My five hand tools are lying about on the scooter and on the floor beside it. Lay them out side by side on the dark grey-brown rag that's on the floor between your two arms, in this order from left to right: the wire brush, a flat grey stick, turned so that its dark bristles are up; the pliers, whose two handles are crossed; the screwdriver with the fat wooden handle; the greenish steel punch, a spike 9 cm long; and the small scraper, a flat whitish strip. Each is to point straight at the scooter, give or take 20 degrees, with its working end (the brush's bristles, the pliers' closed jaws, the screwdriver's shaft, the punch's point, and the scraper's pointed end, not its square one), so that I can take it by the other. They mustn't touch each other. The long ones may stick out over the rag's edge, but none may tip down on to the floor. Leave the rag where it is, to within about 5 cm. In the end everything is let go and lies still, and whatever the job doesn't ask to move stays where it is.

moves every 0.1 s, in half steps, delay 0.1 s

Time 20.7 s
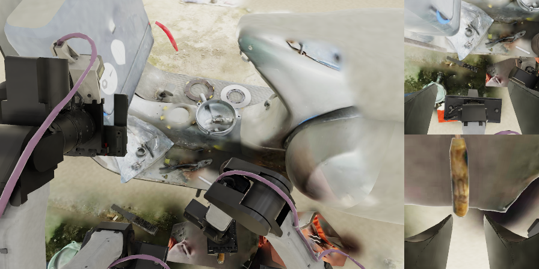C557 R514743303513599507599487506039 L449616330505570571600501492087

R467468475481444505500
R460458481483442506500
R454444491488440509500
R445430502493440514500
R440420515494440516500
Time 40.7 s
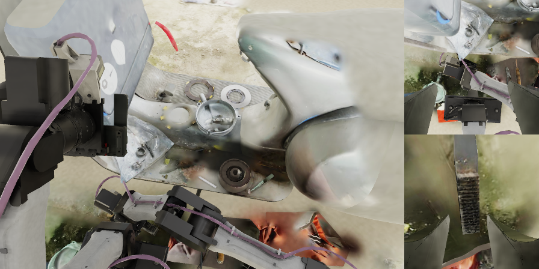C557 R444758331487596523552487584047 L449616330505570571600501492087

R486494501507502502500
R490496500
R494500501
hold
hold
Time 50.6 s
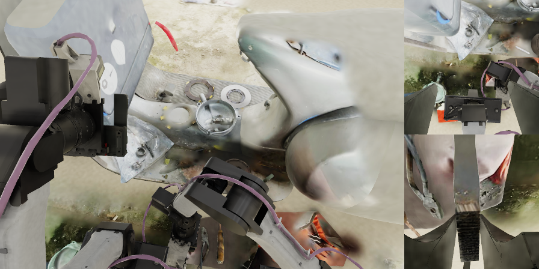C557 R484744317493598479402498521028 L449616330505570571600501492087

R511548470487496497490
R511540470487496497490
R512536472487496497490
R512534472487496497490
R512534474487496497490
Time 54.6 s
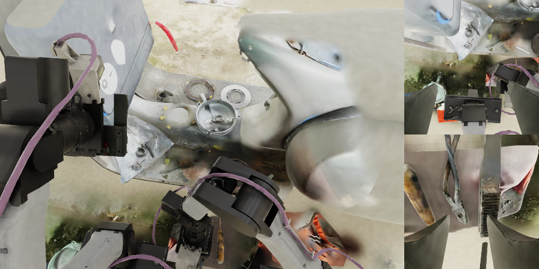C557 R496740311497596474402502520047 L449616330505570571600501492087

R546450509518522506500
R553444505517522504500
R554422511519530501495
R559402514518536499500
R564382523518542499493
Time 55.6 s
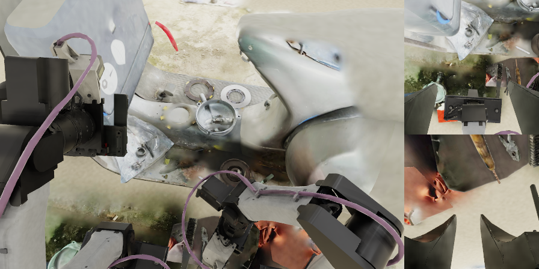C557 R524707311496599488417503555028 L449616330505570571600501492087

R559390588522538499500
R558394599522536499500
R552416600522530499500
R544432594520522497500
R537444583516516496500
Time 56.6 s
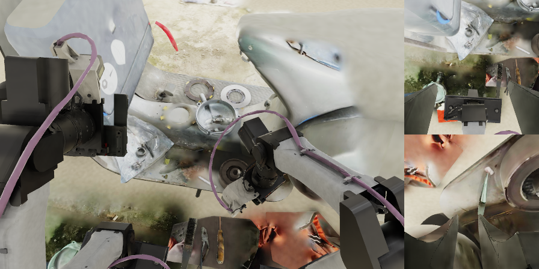C557 R541688337499600500439500579025 L449616330505570571600501492087

R514480538507506496500
R512486530508504498500
R511490526508504498500
R510494524508504498500
R508498525508504498500
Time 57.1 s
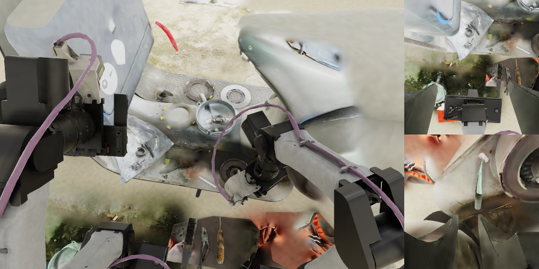C557 R542689340500600500441500581025 L449616330505570571600501492087

R508500525508504498500
R509496520505502497500
R508492516
R508488515
R506486515506502499500
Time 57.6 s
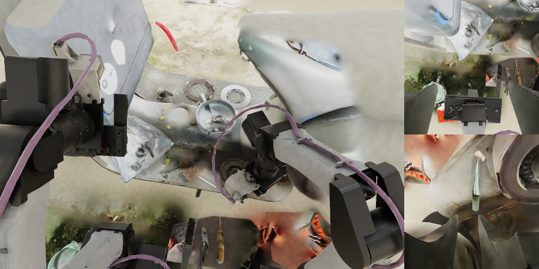C557 R543691341501600500441500581025 L449616330505570571600501492087

R506486515506502499500
R503486514506502499500
R503486514506502500500
R502490510
R501492506
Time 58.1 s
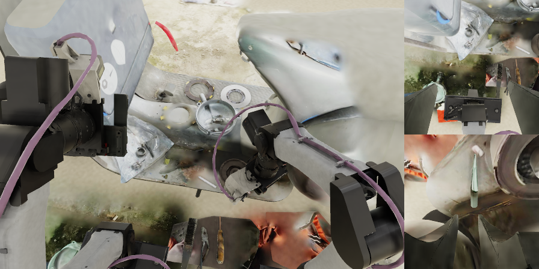C557 R544690343501600501442500581025 L449616330505570571600501492087

R499492504
R499494502
R499496502
R498496500
R498496500
R498496500
R498496500
hold
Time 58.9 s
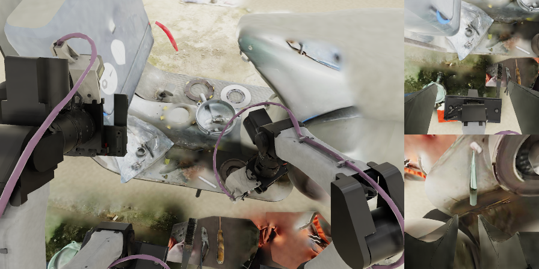C557 R544689343501600502442499581025 L449616330505570571600501492087

hold
hold
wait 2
R502510508500498500500
R503520514500494500500
R505532511498494499500
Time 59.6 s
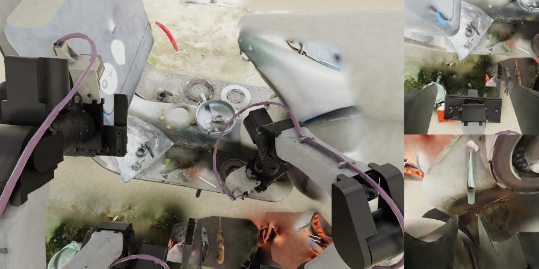C557 R543689346500600506441495581025 L449616330505570571600501492087

R507544502493496498500
R508552492491496496500
R511554485488498495500
R511552479486498495500
R513550478486500495500
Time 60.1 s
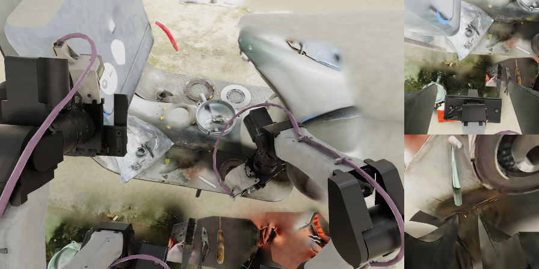C557 R543692348499600509440492580025 L449616330505570571600501492087

R513550478486500495500
R513550476486500495500
R513550476486500495500
R512544474486500495500
R513538476486500495500
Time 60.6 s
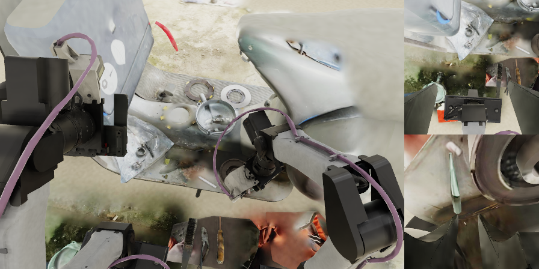C557 R543695349499600509440492580025 L449616330505570571600501492087

R511536477486500495500
R511534477486498495500
R511534477486500495500
R511532479488500495500
R510526481491500496500
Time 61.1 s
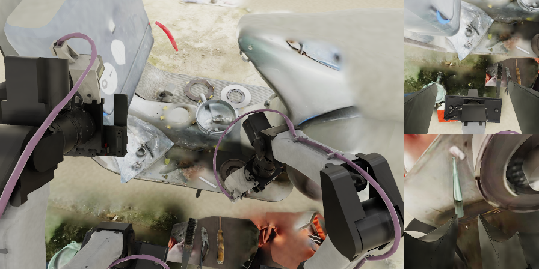C557 R544699347500600504440497580025 L449616330505570571600501492087

R507514488
R503504497
hold
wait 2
R500504500500500500495
R500508500500500500495
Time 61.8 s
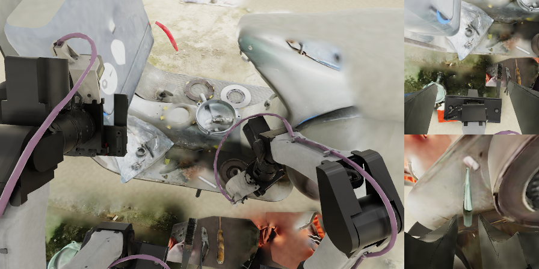C557 R544700346501600503440498580023 L449616330505570571600501492087

R500508498498500500477
R501506498498500500479
R500502498500500500491
R500502498500500500490
R499502496498500500490
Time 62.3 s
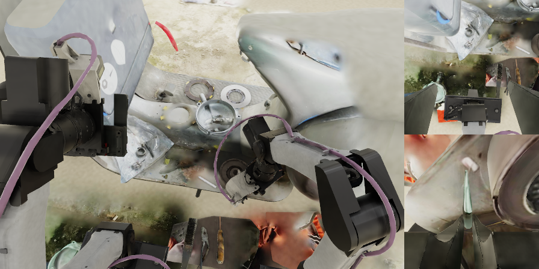C557 R544700346501600504440498580010 L449616330505570571600501492087

R499492494
R499482494
R495464495
R491448496
R483424504507500504490
R477402514514500507490
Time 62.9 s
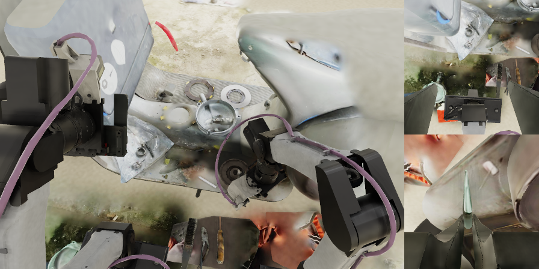C557 R546698341504600496440506580010 L449616330505570571600501492087

R476416520517500508490
R477442522516502506490
R481464515512502505490
R484470512509502504490
R484470512509502504490
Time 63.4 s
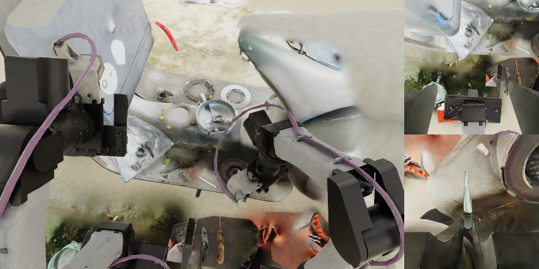C557 R545691343503600500439502580010 L449616330505570571600501492087

R486470512509502504490
R488474511509500504490
R492480510507500504490
R495490505
hold
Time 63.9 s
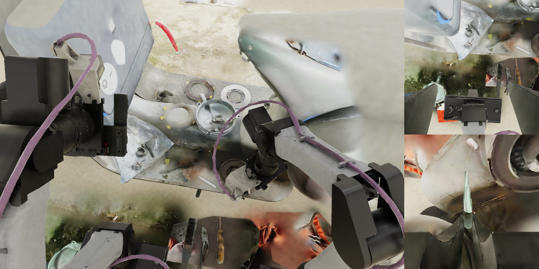C557 R543688344501600504440497580010 L449616330505570571600501492087

hold
hold
R494494493498504500490
R492486485498508500490
R483492475500520502490
R477500467503530503490
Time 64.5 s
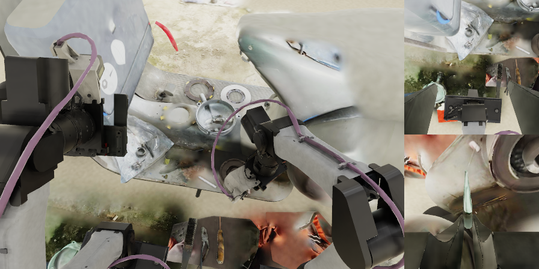C557 R542686342501600503442498581010 L449616330505570571600501492087

R473518449500540502490
R475536434496548501490
R477550425494556501490
R479554425494560501490
R479558425496562499490
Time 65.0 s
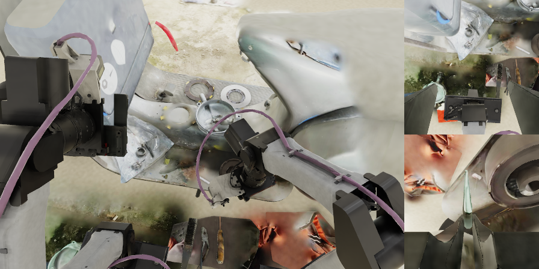C557 R534690333500600504463496593010 L449616330505570571600501492087

R479560425496564499490
R481564426496564499490
R486568427495564497490
R488574427493564498490
R492580428493564496490
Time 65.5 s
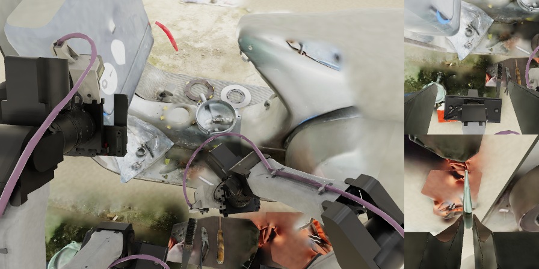C557 R526699322498600507497493600010 L449616330505570571600501492087

R498584428490566494490
R500584428490564492490
R501582432492564492490
R504582433494564491490
R507580438494564491490
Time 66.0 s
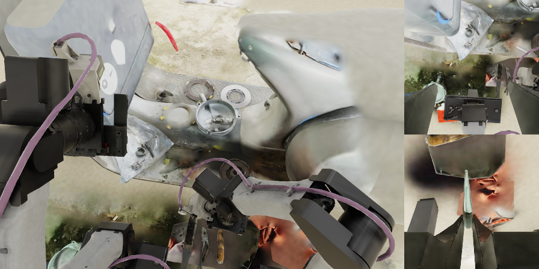C557 R520712311498600506532495595010 L449616330505570571600501492087

R512580439494564491490
R514578443494562491490
R515576447494562491490
R519570452496562491490
R522568455496562491490
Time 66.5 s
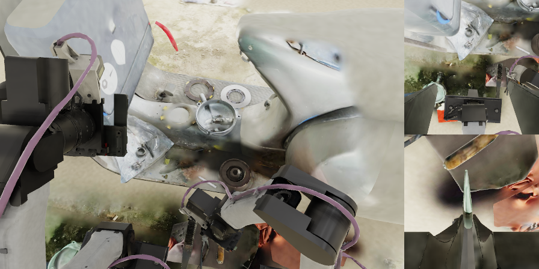C557 R516725304498600505563497577010 L449616330505570571600501492087

R526562463498560490490
R529560468498560490490
R531554476498558490490
R534550479500558490490
R536544487500558492490
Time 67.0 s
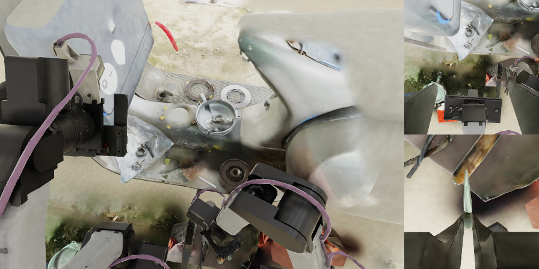C557 R514734300498600506586499551010 L449616330505570571600501492087

R539538492502560491490
R543534499501560489490
R545532505501560489490
R544530510504558491490
R546528509504558491490
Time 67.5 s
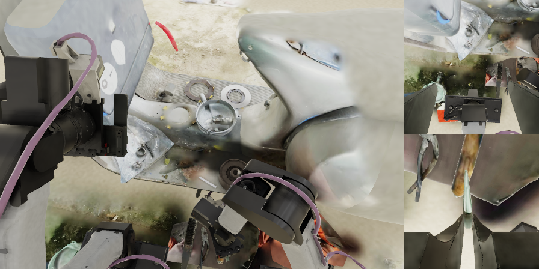C557 R514738303499600508598500519010 L449616330505570571600501492087

R547528507503552489490
R547530507501546489490
R544538503501534489490
R543544498501524487490
R543540491499516486490
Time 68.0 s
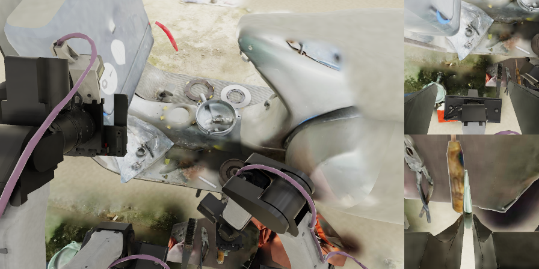C557 R516741306500599511600501494010 L449616330505570571600501492087

R541536492499512488490
R534532496500508490490
R534532496500506490490
R533532494500504490490
R531532499500504492490
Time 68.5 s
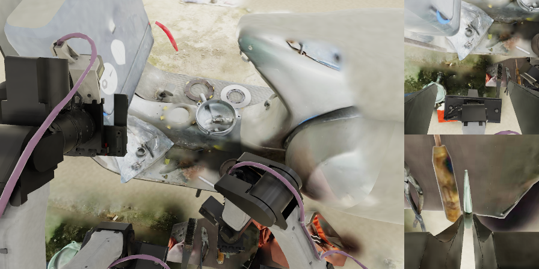C557 R517746306502599510600499491010 L449616330505570571600501492087

R531530499500504490490
R530524497500504490490
R528518497500502492490
R526516498502502491490
R528514497500502492490
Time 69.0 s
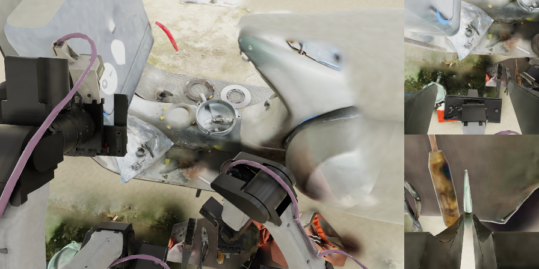C557 R517748306502599510599499490010 L449616330505570571600501492087

R530514495500502490490
R530514495500502490490
R526512496500502492490
R518508498
R512504497
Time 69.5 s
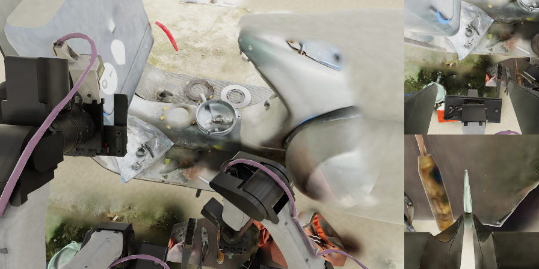C557 R520749306505599510599496489010 L449616330505570571600501492087

R509502494
R507500494
R507500494
R503500495
hold
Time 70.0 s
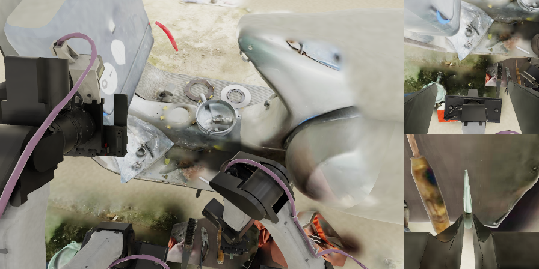C557 R521749306506599510599495489010 L449616330505570571600501492087

hold
hold
R500500500500500500514
R500500500500500500512
R500500500500500500510
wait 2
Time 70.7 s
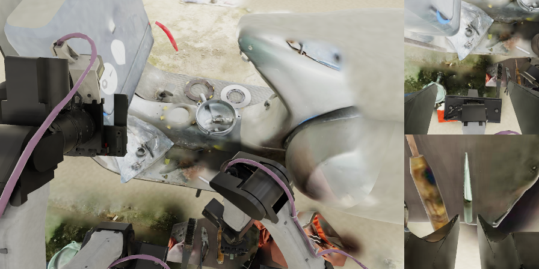C557 R521749306506599510599495489022 L449616330505570571600501492087

hold
R500482498
R499464496
R493450498
R479442507506498507500
R471454499504492507500
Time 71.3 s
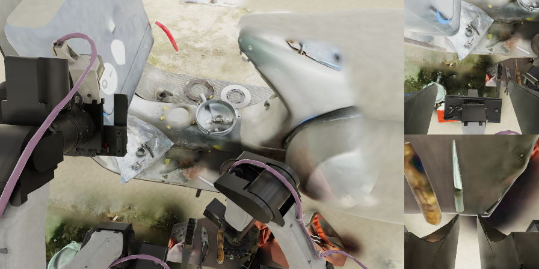C557 R522744304508599508599493489022 L449616330505570571600501492087

R469468485500484506500
R463476466495472505500
R454476456493464506500
R443458453496456507500
R434444459498452509500
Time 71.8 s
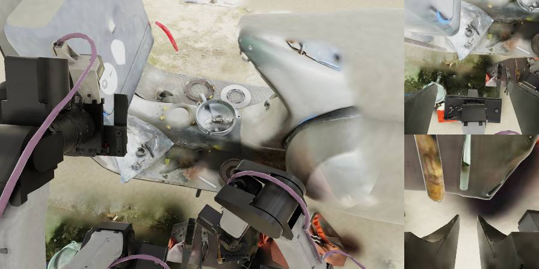C557 R521740295511599505599488507022 L449616330505570571600501492087

R423420482501450514500
R422406501504450516500
R427390529504450517500
R430384551504446517500
R437382576502446518500
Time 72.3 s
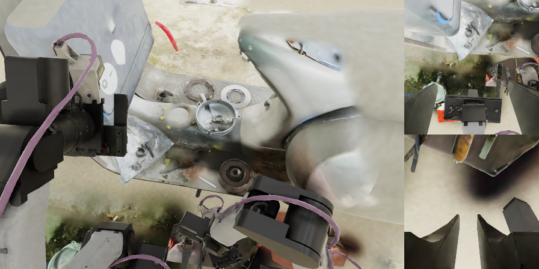C557 R512721296508599507591490541022 L449616330505570571600501492087

R443384595501448518500
R453388607500450516500
R456390612500448516500
R459392615498448517500
R460396619498450517500
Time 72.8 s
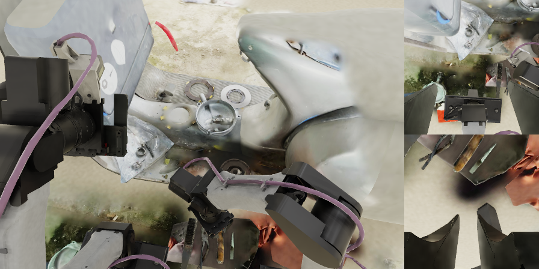C557 R506701318503600507578493562022 L449616330505570571600501492087

R464406618498450515500
R469420613495452512500
R474442587494460510500
R475462564497468511500
R479474540496474509500
